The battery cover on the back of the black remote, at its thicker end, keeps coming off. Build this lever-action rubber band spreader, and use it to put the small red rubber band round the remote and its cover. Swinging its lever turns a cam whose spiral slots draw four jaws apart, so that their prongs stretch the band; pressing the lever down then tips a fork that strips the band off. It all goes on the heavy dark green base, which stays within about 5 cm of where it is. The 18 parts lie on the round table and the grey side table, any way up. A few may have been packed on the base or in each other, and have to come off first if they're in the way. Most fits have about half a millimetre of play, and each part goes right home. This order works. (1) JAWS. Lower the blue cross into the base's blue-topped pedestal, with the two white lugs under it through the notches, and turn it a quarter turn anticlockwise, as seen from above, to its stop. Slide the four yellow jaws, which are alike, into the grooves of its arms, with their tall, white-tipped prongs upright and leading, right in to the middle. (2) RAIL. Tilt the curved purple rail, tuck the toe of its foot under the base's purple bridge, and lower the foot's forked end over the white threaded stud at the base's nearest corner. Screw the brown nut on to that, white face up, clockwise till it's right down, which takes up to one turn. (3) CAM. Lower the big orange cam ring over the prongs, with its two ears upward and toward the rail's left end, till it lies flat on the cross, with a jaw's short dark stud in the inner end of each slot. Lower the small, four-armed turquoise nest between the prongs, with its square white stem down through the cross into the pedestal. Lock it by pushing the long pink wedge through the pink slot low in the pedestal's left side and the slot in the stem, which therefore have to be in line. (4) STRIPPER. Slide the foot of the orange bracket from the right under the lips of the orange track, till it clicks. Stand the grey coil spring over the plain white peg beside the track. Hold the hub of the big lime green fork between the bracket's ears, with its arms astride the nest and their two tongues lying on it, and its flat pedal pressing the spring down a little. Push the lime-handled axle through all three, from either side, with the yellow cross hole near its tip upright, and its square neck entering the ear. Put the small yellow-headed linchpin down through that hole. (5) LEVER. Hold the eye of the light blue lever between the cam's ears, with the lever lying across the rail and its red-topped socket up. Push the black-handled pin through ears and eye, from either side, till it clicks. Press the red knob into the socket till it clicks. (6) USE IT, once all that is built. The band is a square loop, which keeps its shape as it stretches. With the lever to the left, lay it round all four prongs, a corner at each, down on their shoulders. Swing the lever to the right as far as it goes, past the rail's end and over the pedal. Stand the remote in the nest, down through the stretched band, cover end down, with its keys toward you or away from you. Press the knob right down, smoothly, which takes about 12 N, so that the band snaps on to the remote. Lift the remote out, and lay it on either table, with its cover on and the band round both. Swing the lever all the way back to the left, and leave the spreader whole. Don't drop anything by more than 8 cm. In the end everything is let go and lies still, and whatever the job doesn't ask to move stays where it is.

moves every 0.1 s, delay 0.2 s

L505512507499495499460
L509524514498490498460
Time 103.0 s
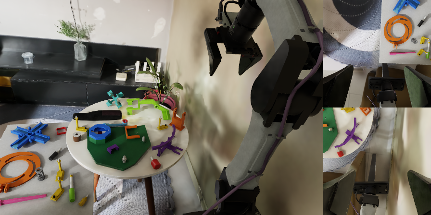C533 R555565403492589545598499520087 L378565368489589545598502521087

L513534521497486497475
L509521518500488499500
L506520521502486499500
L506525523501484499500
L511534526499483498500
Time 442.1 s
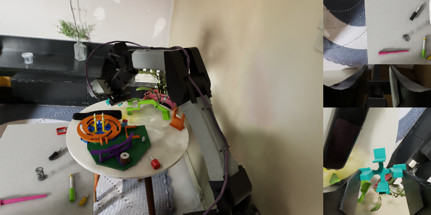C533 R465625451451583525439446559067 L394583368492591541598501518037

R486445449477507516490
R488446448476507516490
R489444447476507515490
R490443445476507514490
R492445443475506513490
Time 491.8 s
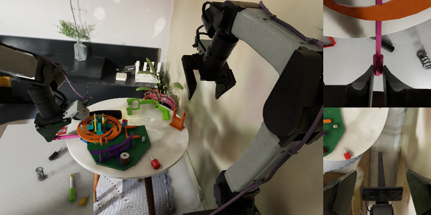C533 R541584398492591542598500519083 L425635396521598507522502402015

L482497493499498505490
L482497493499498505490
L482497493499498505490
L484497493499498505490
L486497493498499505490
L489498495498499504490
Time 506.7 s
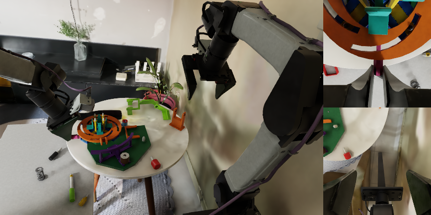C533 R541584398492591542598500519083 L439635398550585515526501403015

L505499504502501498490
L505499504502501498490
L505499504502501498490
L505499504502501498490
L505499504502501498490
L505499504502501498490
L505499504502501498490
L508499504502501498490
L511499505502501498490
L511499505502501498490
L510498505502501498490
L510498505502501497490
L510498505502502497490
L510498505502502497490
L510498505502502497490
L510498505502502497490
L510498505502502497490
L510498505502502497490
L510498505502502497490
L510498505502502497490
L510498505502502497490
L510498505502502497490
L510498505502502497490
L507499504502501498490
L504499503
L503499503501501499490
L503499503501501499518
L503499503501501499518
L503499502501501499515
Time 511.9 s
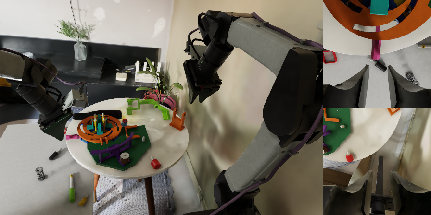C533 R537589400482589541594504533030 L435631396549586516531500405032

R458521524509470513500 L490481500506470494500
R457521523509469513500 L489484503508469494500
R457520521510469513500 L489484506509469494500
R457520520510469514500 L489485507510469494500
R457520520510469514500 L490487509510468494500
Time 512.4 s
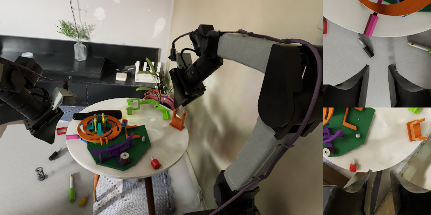C533 R525599408457582537577512562030 L429627387543585530561497421032

R460518518510471513500 L491501510510470494500
R462517515509473513500 L492514511510472494500
R466513511508476511500 L494518513511476495500
R468513509507477511500 L494519516512477495500
R468513509507477511500 L494519521514477495500
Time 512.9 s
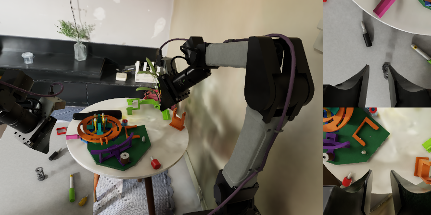C533 R514606414439574529556514581030 L425632382534584542582495442032

R469511510507478511500 L495520521513479495500
R466511513508476512500 L498510522512484496500
R462510516510473514500 L500496525512489497500
R459511517510471515500 L502486527513493498500
R459513515510470516500 L502487523510496498500
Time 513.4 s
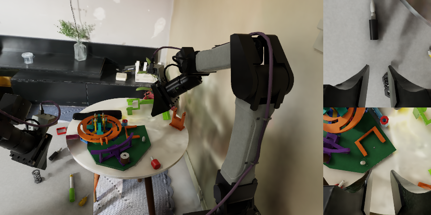C533 R506615418427567515533515593030 L422646378524583550593495464032

R461512512509471515500 L503489518508497498500
R465510507508474514500 L503490516507498498500
R470508502505477512500 L503491514507498499500
R479504495501483510500 L503493511505499499500
R483505493499486508500 L502495508503500499500
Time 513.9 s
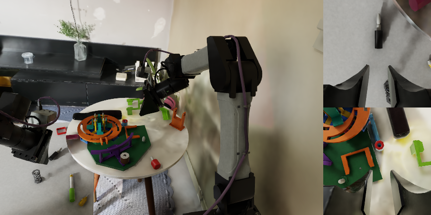C533 R494622427418557499502505600030 L422645382523579556594495467032

R485505491498487507500 L502497504
R484506492498488507500 L501498502
R485508491497488507500 L501498502
R486508490496489506500 L501498502
R487507491496490506500 L501498502
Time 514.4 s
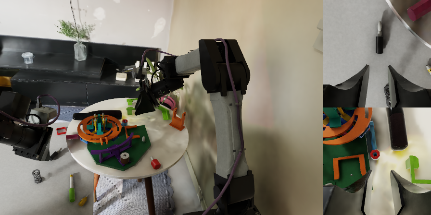C533 R489623430415553491489499599030 L422644384523577559595496468032

R487506491496490506500 L500498502
R488505489495491505500 L500499502
R490504489495493505500 L500500500
R493503487494495504500
R494503487494496504500
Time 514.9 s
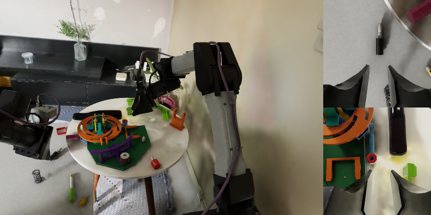C533 R487625431415551485481496598030 L422643385523577560595496468032

R494503488494497504500
R494503488493497503500
R495503489494497503500
R497503492495498502500
R498500496
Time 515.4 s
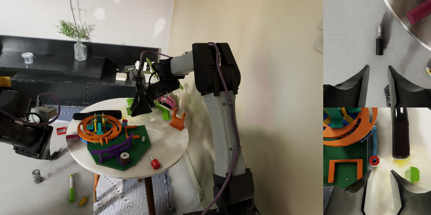C533 R486626429414548482478498598030 L422643385523577560595496468032

R499498500
R500498501
hold
hold
hold
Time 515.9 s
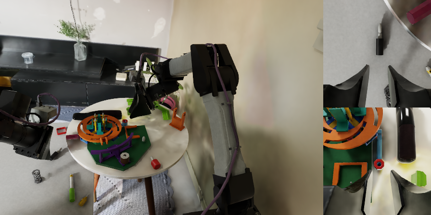C533 R485626428414546479477501597030 L422643385523577560595496468032

R497506500 L501505503
R494512499 L503509507
R494512499 L503508508
R493516498 L504505512
R494518498 L505501515505500500500
R494519498 L505501517506500500500
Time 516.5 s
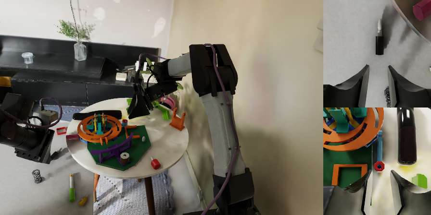C533 R483627427414546478476500597030 L422647384523580556595495468032

R496516499 L504499515506499500500
R496515500 L503498515506499500500
R497515500500502498500 L503498516505499500500
R496516499500502498500 L503499516505499500500
R496518498499502497500 L503501515505498500500
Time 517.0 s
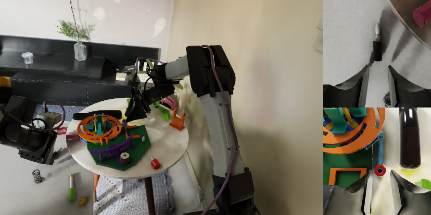C533 R481630427414545478475500597030 L424650386524579556594495467032

R497517499500502497500 L502501511504498500500
R499515501500503497500 L501501508503498500500
R502513502500503497500 L500501505
R503511502500503497500 L500501504
R503510502500502497500 L500501503
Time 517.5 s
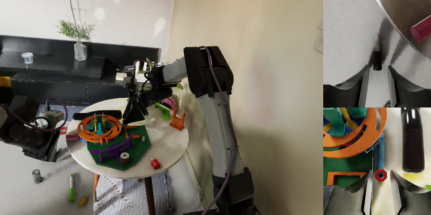C533 R479632426414545477475501597030 L425650389525578558594495466032

R503510502500502497500 L500501503
R503509502500502497500 L500501502
R502507501
R501505501
R501502501
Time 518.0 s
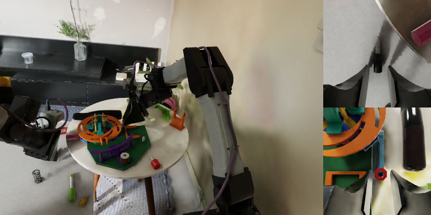C533 R480633426414546478476501597030 L425650390524577559594496467032

hold
L499501498
L499501498
L499501498
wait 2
R500500500500500501470 L500501498499500500468
R500500500500500501470 L500501498499500500468
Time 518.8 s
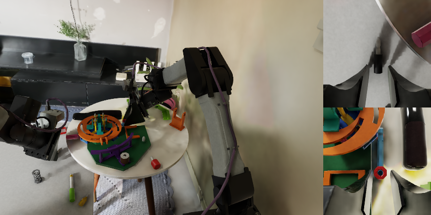C533 R480635426414547479477501597030 L425650391524577560595496468032

R500500500500500500481 L500501498499501500483
R500500500500500500481 L500501498499501500487
R500500500500500500481 L500501498499501500487
L500501498499500500487
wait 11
R506493503 L498486497
R512487507 L496471494
R512485508 L496469495
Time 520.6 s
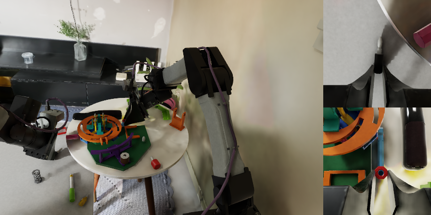C533 R480635426414547479477501597019 L425650391523577560595497468014

R518483510 L498456502503502498490
R523483510 L501449509505504497490
R526483509 L502440511505506497490
R529473508 L505430507505510496490
R531464506499500501490 L507426498503514495490
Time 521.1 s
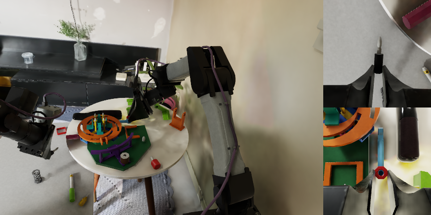C533 R484632428415548480477501597019 L424644385523581554595495468014

R522453498499504501490 L510441484500518494490
R514448489498509501490 L512458473499520493490
R505445485499510501490 L511476470498519494490
R501442480502515502490 L515483469498521493490
R499448477504520502490 L518484471500523492490
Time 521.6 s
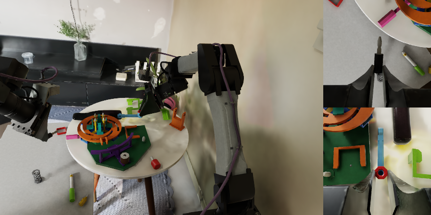C533 R494626431415549483482503598019 L427623384534580550589489455013

R498463481504516502490 L516485481502519492490
R496470484506517502490 L517485489503518492490
R497477485507518502490 L519486495503518492490
R501483475505519501490 L521486499503518492490
R499476476508519502490 L525486508503519491490
